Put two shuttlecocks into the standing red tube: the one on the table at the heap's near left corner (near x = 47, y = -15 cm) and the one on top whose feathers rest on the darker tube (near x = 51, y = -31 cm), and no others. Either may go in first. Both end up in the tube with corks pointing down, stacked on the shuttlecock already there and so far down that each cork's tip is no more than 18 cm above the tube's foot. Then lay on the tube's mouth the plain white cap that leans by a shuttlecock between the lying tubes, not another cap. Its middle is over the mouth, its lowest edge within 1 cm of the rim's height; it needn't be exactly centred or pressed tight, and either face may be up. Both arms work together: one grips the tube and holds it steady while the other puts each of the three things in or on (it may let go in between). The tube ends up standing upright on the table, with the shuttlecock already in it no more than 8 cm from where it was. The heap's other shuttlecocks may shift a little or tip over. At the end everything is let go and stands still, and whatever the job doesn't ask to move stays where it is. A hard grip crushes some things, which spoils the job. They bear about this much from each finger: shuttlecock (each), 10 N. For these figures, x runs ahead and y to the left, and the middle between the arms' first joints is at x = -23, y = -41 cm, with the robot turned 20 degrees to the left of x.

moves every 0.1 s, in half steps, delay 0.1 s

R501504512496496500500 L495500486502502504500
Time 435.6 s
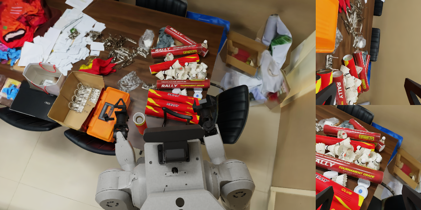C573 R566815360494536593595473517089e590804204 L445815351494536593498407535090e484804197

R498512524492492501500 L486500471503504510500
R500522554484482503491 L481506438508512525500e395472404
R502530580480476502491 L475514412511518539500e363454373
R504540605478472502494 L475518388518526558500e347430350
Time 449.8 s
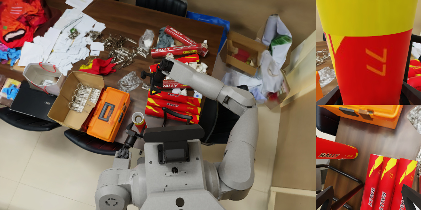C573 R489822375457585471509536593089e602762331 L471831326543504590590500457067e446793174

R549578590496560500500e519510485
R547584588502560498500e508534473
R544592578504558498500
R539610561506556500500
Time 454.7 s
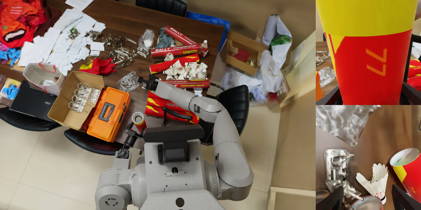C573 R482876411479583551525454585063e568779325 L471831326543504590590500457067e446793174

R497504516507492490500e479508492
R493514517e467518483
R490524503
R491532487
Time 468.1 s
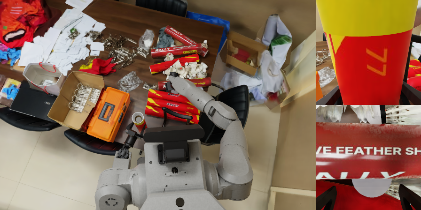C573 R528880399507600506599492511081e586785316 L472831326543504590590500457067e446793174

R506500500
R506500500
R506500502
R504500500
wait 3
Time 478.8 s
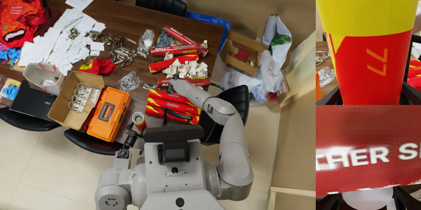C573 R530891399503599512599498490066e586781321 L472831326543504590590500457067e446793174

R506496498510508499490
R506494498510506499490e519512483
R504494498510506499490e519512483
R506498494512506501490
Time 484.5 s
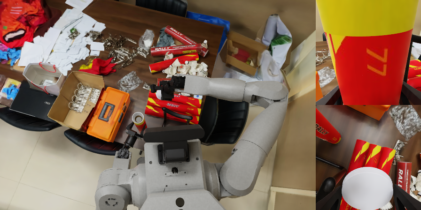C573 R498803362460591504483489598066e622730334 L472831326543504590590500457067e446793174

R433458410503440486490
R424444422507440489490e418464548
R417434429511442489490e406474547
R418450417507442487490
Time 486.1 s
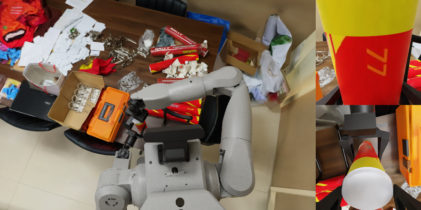C573 R468798323493599487413500549066e579730349 L472831326543504590590500457067e446793174

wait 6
R502500502
R504502502
R506504502e511532491
R508504505e513542489
R504508496
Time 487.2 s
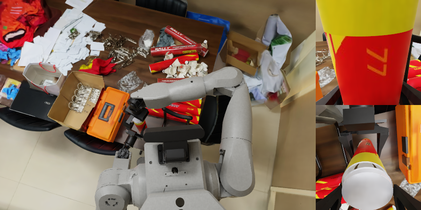C573 R468796326491599489413498549066e579732348 L472831326543504590590500457067e446793174

R507514490
R500504494500500500518
R500502496500500500518
R500500498500500500514
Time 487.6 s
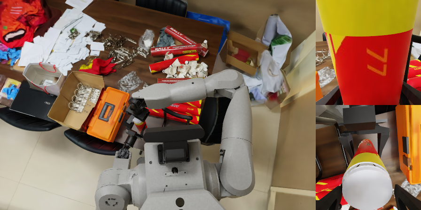C573 R470798325493599487413500549082e580735347 L472831326543504590590500457067e446793174

hold
hold
hold
hold
R500490500 L500500500500500500523
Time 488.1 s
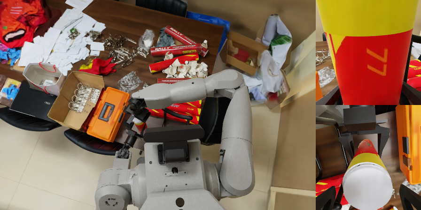C573 R470798325493599487413500549083e580735347 L472831326543504590590500457067e446793174

R500482502 L498500500500500500523
R507464513e510504497 L500498500500500500516
R512448525e518498497 L502492500
R524450548 L498494494
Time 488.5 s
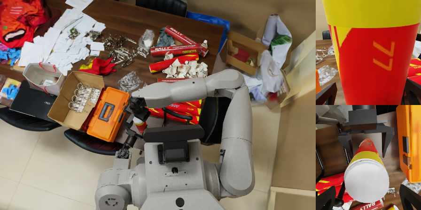C573 R470791327492599487413499550083e582734347 L472833326543505590590499457089e446793174

R539460563 L495496490
R546464576 L486496469
R544464584 L478496452
R533474563 L471496436
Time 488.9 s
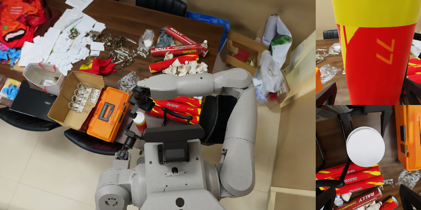C573 R477785339493599487413500549083e589730347 L469832322542505590591500458089e445790170

R525484542 L473498430e470450449
R513492519 L480498442e475458462
R504498506 L487498459
L493498481
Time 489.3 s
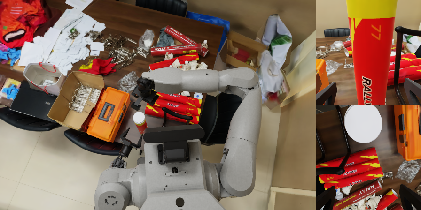C573 R480782344492599488413500550083e593728347 L464833310543507590590499457089e441783163

L500494496
L502494500
L502494500
L502494500
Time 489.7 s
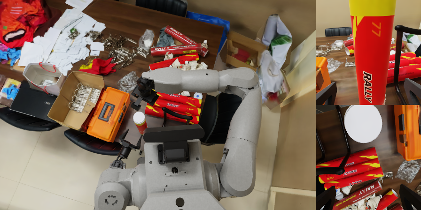C573 R480782344492599487413500550083e593728347 L464832310543506590590499457089e441782162

hold
hold
hold
hold
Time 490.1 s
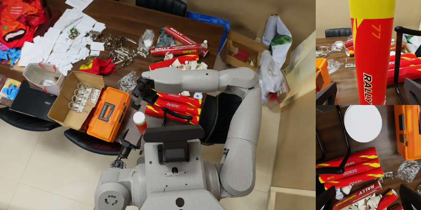C573 R480782344493599487413500550083e593728347 L464832310543506590590499457089e441782162

hold
hold
hold
hold
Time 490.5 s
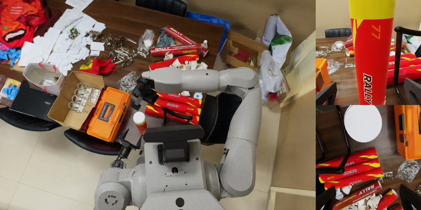C573 R480782344493599487413500550083e593728347 L464832310543506590590499457089e441782162

hold
hold
hold
hold
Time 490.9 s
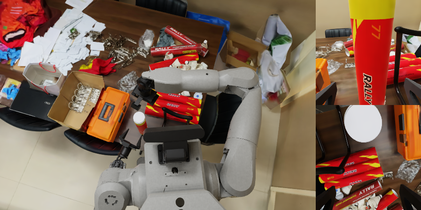C573 R480782344493599487413500550083e593728347 L464832310543506590590499457089e441782162

hold
hold
hold
hold
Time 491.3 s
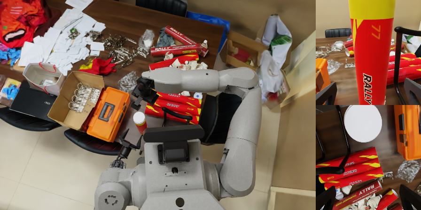C573 R480782344493599487413500550083e593728347 L464832310543506590590499457089e441782162

done
